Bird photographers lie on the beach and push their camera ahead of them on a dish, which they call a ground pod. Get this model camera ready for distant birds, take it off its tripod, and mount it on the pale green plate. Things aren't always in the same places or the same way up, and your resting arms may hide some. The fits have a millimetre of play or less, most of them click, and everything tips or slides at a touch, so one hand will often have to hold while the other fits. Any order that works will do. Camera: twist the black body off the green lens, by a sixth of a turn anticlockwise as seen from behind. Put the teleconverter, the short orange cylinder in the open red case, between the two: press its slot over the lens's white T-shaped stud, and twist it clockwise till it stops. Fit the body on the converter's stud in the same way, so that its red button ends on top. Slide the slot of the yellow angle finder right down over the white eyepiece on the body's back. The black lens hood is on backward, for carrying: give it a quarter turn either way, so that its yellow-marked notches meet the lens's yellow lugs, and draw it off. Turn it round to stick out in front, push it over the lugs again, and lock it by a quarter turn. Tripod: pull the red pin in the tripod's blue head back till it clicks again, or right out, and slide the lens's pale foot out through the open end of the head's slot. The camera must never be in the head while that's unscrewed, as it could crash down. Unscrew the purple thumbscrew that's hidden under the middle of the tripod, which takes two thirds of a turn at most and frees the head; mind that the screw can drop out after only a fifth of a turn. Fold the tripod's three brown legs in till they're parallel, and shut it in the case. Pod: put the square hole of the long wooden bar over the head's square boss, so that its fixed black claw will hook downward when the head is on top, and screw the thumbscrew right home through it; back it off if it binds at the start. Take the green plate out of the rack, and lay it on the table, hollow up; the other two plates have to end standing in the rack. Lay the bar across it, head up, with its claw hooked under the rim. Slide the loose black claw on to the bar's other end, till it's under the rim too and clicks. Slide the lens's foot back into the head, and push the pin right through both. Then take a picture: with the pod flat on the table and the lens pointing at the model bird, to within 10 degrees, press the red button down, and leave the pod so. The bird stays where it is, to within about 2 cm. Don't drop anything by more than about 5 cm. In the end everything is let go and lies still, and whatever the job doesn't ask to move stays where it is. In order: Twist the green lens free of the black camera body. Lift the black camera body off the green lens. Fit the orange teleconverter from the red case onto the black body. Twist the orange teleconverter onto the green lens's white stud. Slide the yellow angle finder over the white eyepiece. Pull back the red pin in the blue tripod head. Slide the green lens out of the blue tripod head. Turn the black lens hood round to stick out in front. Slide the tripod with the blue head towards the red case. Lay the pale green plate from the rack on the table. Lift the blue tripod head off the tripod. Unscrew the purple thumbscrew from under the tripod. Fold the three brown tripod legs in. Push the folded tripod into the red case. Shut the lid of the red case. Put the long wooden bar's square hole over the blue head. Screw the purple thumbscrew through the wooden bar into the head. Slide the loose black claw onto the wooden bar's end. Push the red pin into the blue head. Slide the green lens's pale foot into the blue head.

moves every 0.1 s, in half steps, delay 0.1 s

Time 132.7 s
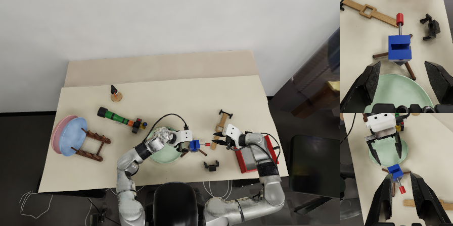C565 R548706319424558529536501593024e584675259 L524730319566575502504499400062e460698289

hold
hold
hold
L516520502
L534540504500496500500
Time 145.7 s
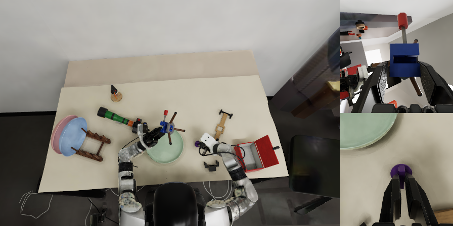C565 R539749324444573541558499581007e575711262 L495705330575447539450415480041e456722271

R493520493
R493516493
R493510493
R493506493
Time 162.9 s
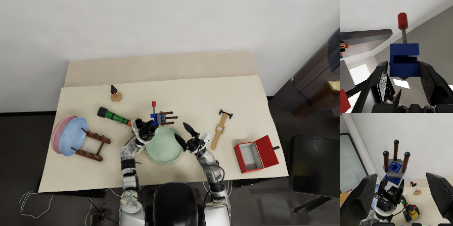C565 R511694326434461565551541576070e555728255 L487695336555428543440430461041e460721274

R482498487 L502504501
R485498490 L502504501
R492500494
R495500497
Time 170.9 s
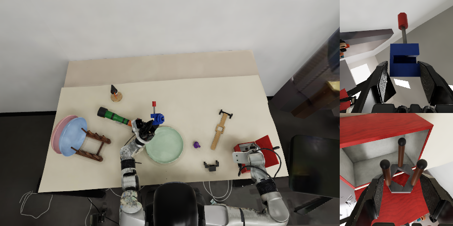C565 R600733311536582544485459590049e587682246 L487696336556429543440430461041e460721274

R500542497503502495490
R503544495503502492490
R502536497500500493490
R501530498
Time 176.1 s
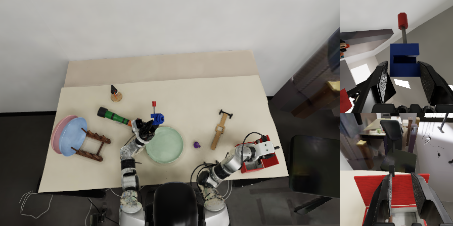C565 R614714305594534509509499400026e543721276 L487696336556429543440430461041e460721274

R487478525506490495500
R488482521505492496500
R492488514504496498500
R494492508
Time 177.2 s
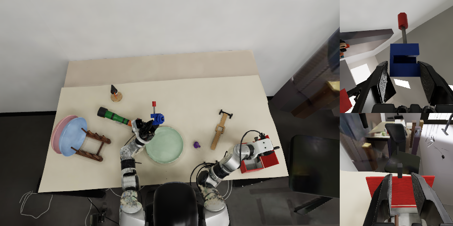C565 R612712309594532513513501401026e543720277 L487696336556429543440430461041e460721274

R531526508494500508500
R541524507
R541518505
R537516504
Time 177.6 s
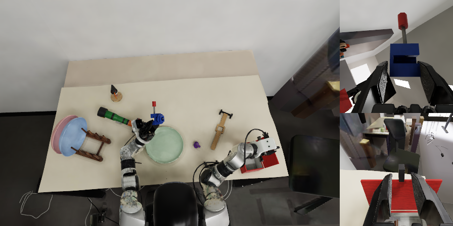C565 R618716310593535512513499401026e546720277 L487696336556429543440430461041e460721274

R523510502
R514506498
R505502496500500500495
R503502495500500500495
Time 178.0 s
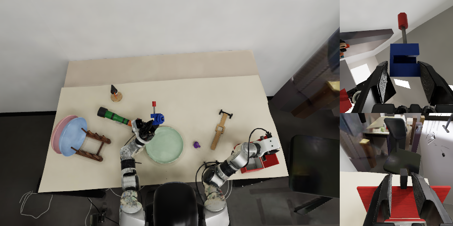C565 R620717311593535513514500401024e548719277 L487696336556429543440430461041e460721274

R503502495500500500495
R503502495498502499495
R503502495498502499495
R503502495498502499495
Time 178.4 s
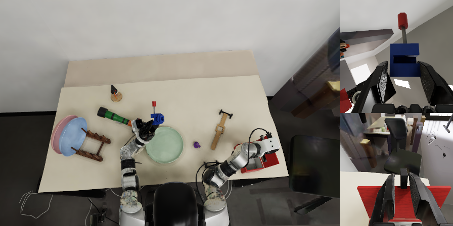C565 R620717311593535513514500401017e548719277 L487696336555429543440430461041e460721274

R502502497500500500495
R501500498500500500495
R501500498499500502495
R501500498499500502495
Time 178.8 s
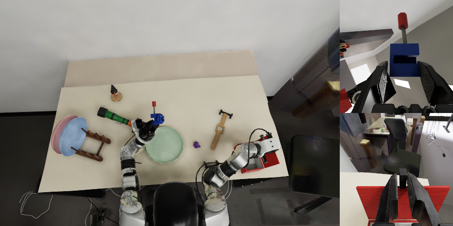C565 R621717310593535512513500401010e548719277 L487696336555429543440430461041e460721274

R500500500500500500495
R499500502500500500495
R499500502500500500495
R499500502500500500495
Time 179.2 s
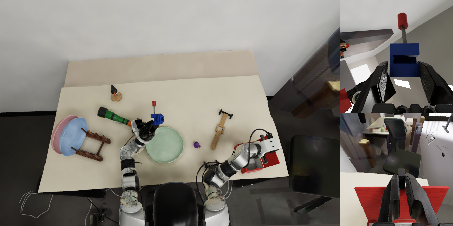C565 R621717310593535512513500401009e548719277 L487696336555429543440430461041e460721274

R470494498500500507508
R443486494498500516500
R421490491495498524500
R418496491495498524500
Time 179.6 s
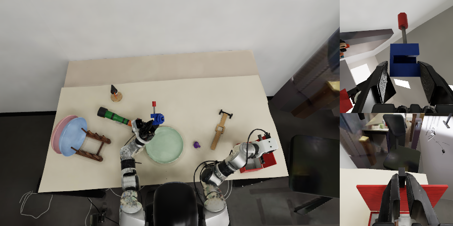C565 R613715309590542512513501401009e544718279 L487696336555429543440430461041e460721274

R418510491494498525500
R419518489494498525500
R424530490493498527500
R426540490495498528500
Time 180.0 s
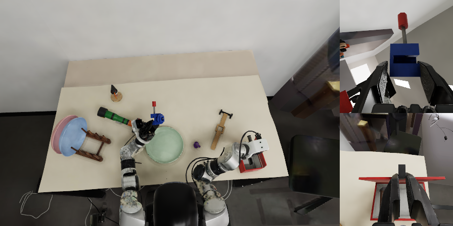C565 R599718307582556511513501401009e535715282 L487696336555429543440430461041e460721274

R435550491494498530500
R441558493494498533500
R465540495495500521500
R471542496495498521500
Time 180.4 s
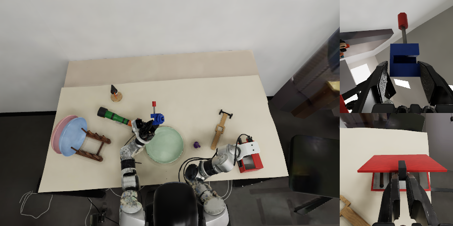C565 R589726306571570510513501401009e528713282 L487696336555429543440430461041e460721274

R476542500496498519500
R476542500496498519500
R483538500496498517500
R488530504498498513500
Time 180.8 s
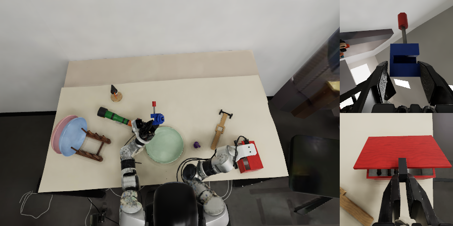C565 R586733305563577508513500401008e526712282 L487696336555429543440430461041e460721274

R489526505498498513500
R491522506499498512500
R493516507500498507500
R495512507
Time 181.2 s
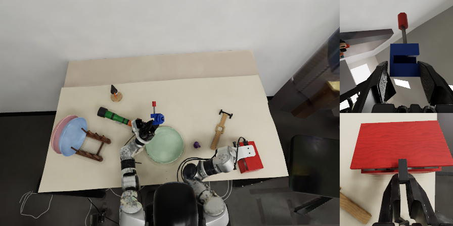C565 R584737304558581507512499401008e526712282 L487696336555429543440430461041e460721274

R497512508502498501500
R497514508502496501500
R497514508
R499508509e494496501
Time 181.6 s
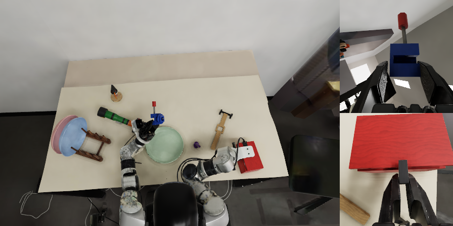C565 R584739304556582506513499401008e525712282 L487696336555429543440430461041e460721274

R500502507e495492504
R498500506
R500498507
R500496507
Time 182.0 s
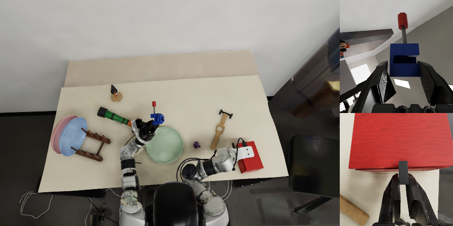C565 R584740304556582507513500401008e525712282 L487696336555429543440430461041e460721274

R500496507
R500496507
R500496507
R500496507
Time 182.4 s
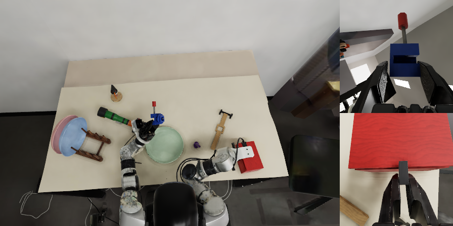C565 R584741304556582507513499401008e525712282 L487696336555429543440430461041e460721274

R499496504
R499496504
R498498503
R499498502
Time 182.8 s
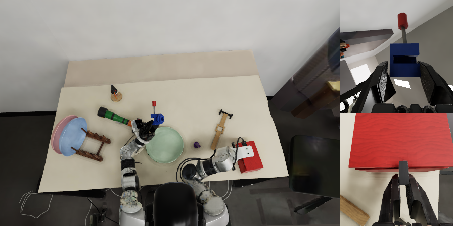C565 R584740305557582507514499401008e525712282 L487696336555429543440430461041e460721274

hold
hold
R500506500500500503506
R500512500
R500516500
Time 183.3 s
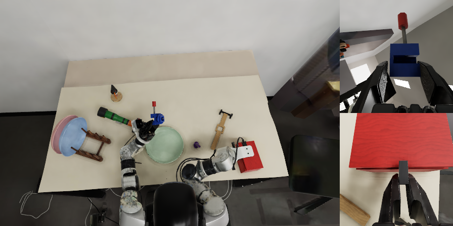C565 R584740305557582508514500401008e524712282 L487696336555429543440430461041e460721274

R500520500
R498524499
R498522499
R500516497
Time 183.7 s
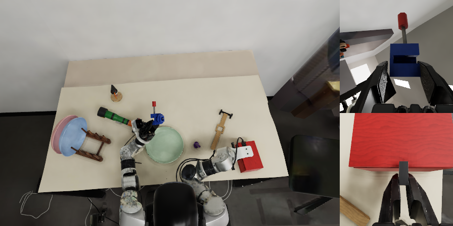C565 R584742305557582508514500401008e524713281 L487696336555429543440430461041e460721274

R500512497
R500510497
R500508497
R500508497
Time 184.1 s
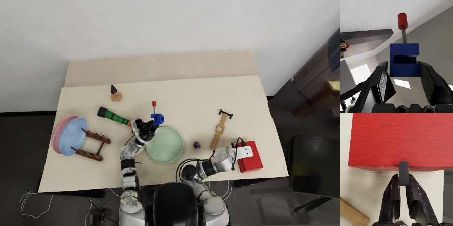C565 R584743305556582508514500401008e524713281 L487696336555429543440430461041e460721274

R500506497
R500504497
R500504497
R500502497
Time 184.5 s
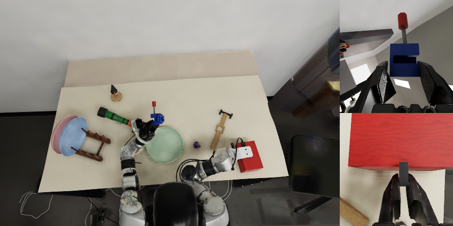C565 R584743305556582508514500401008e524713280 L487696336555429543440430461041e460721274

hold
R500502497498500499520
R500502497498500499520
R500498500500500500513
R502496501
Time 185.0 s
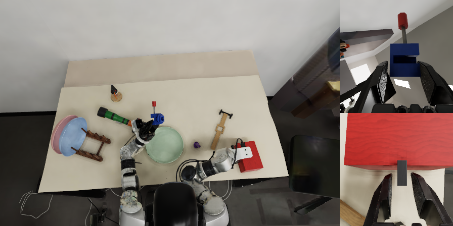C565 R584744305556583507514500401027e524714280 L487696336555429543440430461041e460721274

R502496501
hold
hold
R484474498
R468450497
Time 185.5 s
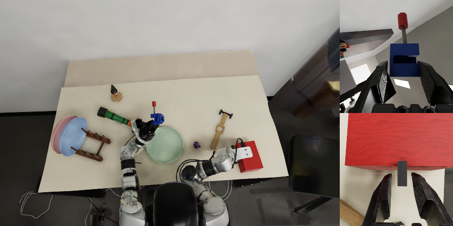C565 R583743306555583509514501401027e523712281 L487696336555429543440430461041e460721274

R461436499499498494534
R466440503496496492534
R482446536500484483521
R495450565504472473500
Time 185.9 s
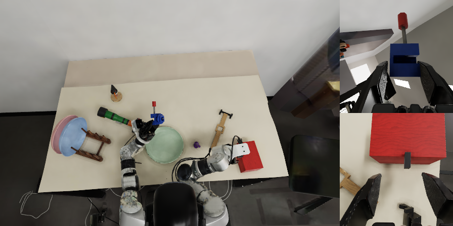C565 R577732308559580513518502402061e520709282 L487696336555429543440430461041e460721274

R500460586505462469500
R500464593506460470500
R491480592506456477500
R482494588504452483500
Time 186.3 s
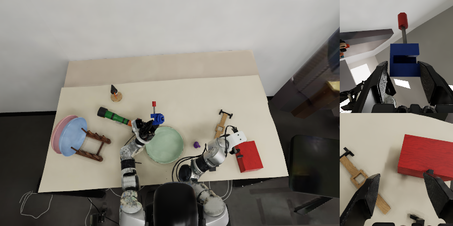C565 R578726322567569528540499408061e523711282 L487696336555429543440430461041e460721274

R474516578503448492500
R469530571501448498500
R464542561498448503500e525518493
R463548552495450507500e526516494
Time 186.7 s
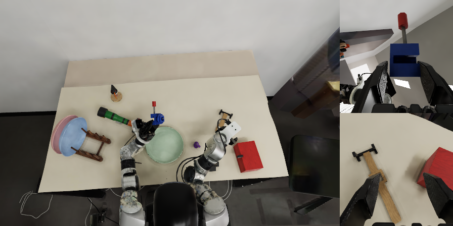C565 R574731335556567549566500425061e529715281 L487696336555429543440430461041e460721274

R470558532488454506500
R476562520487456508500
R469568512484454513500
R465568507482456514500
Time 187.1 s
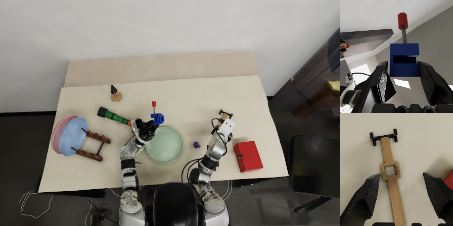C565 R570741339539573556584498446061e535718279 L487696336555429543440430461041e460721274

R476546503487472511500
R486522500495488507500
R496506499
R504502498
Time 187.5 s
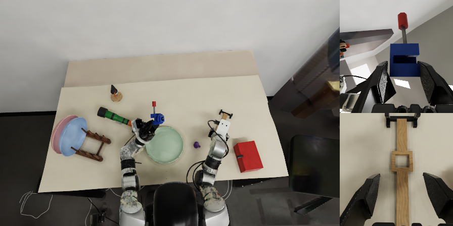C565 R566746340529577556590498457061e540719278 L487696336555429543440430461041e460721274

R504500498
R504500498
R504500498
hold
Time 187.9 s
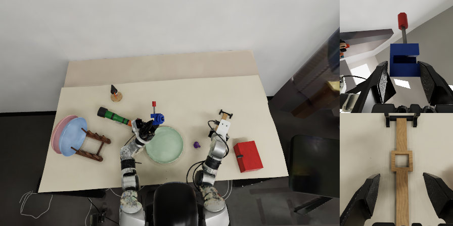C565 R567746340528577557590499456061e540720278 L487696336555429543440430461041e460721274

hold
hold
hold
R504504508488500506500
R507506515476498513500
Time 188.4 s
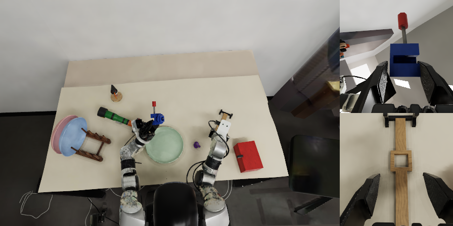C565 R567746340528578556590499456061e541718279 L487696336555429543440430461041e460721274

R511528523475498511500
R510548524481500509500
R508556523489500505500
R511544525
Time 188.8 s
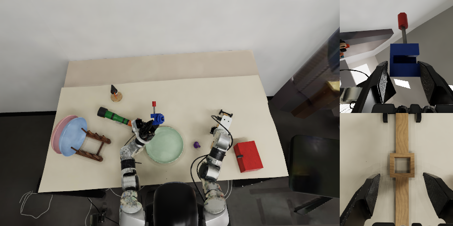C565 R569752344523586546590499457061e544712284 L487696336555429543440430461041e460721274

R509522519
R505506511
R498504499500500500460
R500504497500500500460
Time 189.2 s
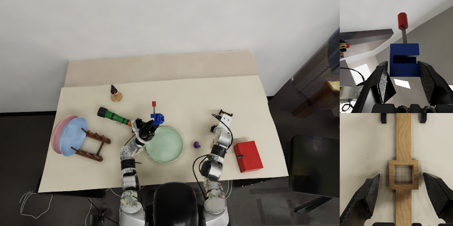C565 R569755347522585547590500457048e546710285 L487696336555429543440430461041e460721274

R502502497498500499460
R501502496497500500460
R501504496497500500460
R502502497498500499460
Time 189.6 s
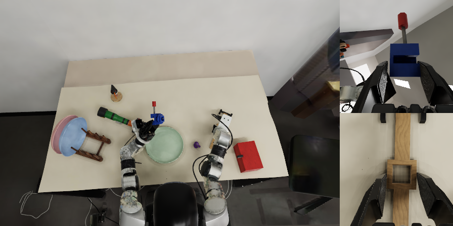C565 R569755347522585548590500457042e545710285 L487696336555429543440430461041e460721274

R500478497
R501452496
R496434499510490493490
R493424510523482485490
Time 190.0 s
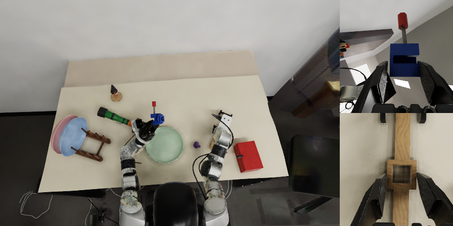C565 R569751345522586546591499458042e546712284 L487696336555429543440430461041e460721274

R485422514536470474490
R476426513542460468490
R470424515547454465490
R466418520551452465490
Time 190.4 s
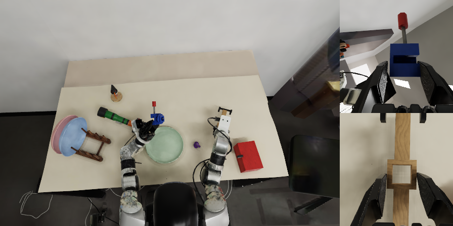C565 R568743344525573564596489475042e548718277 L487696336555429543440430461041e460721274

R462414522552452468490
R463416518552452468490
R461420509552452468490
R462424502550452467490
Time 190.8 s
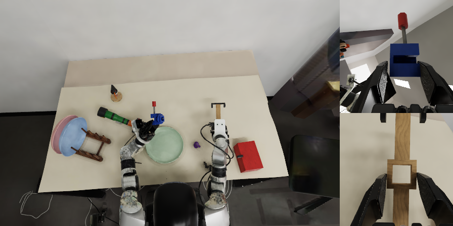C565 R563733346515550586596473499042e554724267 L487696336555429543440430461041e460721274

R460426491550452467490 L505504489499506502490
R459428486550454464490 L509510480500510503490
R458434473550454464490 L512512472501516506490
R458436466548456463490 L512510469503516507490
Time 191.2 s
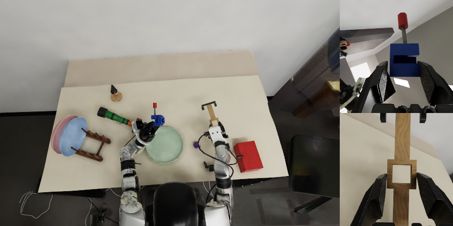C565 R556726343496527596587454516042e560726255 L488697334558430541439429464041e459722273

R458440456549456461490 L512514469503518507490
R457442450549456459490 L512514469504516505490
R459446447546456459490 L514516470503516507490
R464448450544456458490 L514518470500516507490
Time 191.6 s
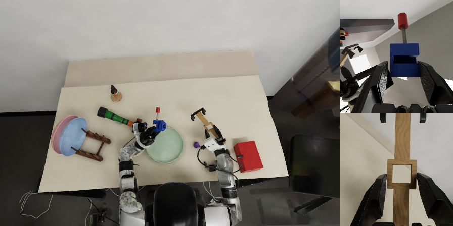C565 R548720334473507596569431524042e566724246 L490699329563431535438428469041e458722272

R470452452539456459490 L512514469503516507490
R475452455539456459490 L511514471503516507490
R480456459534454458490 L511516471503516507490
R482460463530454458490 L511516471501516506490
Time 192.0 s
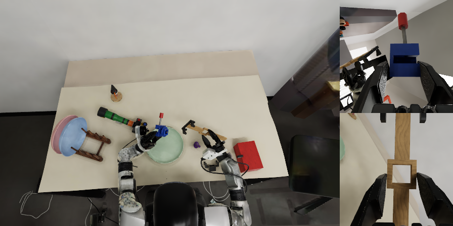C565 R542714327447498585542413525042e572719244 L491701324569433528438426474041e456722271

R484458467527452458490 L512516469501516506490
R486458468527452458490 L512516469501516506490
R488458469524452459490 L507510480501510506490
R483460468521452461490 L503506490500506503490
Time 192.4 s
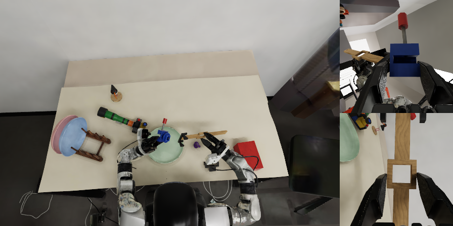C565 R537709322424506565509402520042e578711250 L494704319573435521438424479041e455723271

R476462468519454462490 L500502497
R470464469517454463490
R463468469514454463490
R459468471511456464490
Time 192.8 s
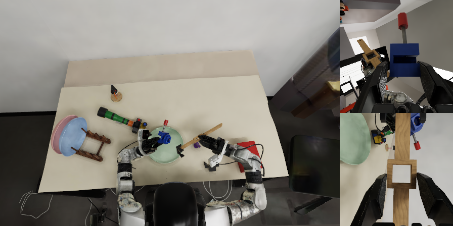C565 R531704318412522541480403509042e580702260 L494704318573435520438424479041e455723271

R449474471508458464490
R445474471508458464490
R439476472505458465490
R438474470505458465490
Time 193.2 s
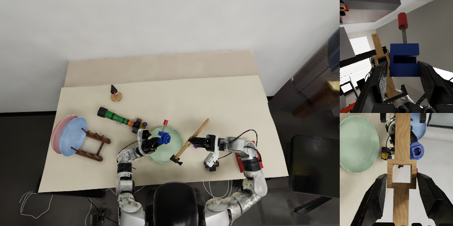C565 R520700313412543518455411495042e578694271 L493704319573435520438424479041e455723271

R440480474503462468490
R445482481502466470490
R447492499501476478490
R447500512502484487490
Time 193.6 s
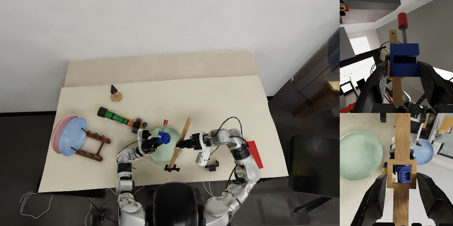C565 R509699309421561499440422481042e571688281 L493704319573435520438424479041e455723271

R467498516501494496490
R490492515
R502484511505502503490
R500480507505500506490
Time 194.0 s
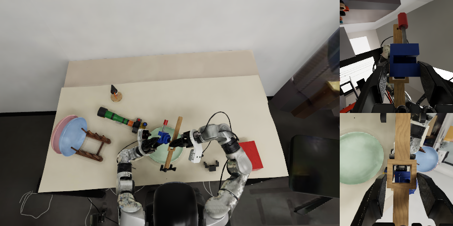C565 R505701310424565496437425481042e566687286 L493704319573435520438424479041e455722271

R498480506505500506490
R499480504505500506490
R498482503505500506490
R499486502504500505490
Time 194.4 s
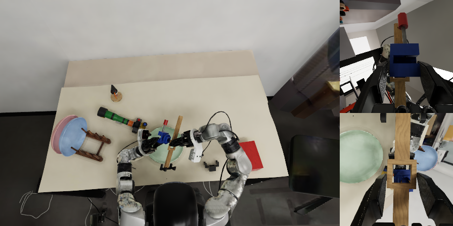C565 R505700311423564497438424480042e566687286 L493704319573435520438424479041e455722271

R499492502
hold
hold
hold
